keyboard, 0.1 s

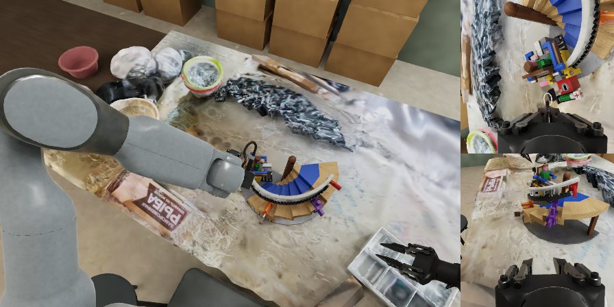R 419 780 170, -62 62 48, 61 0 79, 36. L 12 766 444, 14 80 58, -33 59 -74, 5. Camera 949, 0 85 53, 100 0 0

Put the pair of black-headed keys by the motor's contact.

L> a1 f5 w1 x5
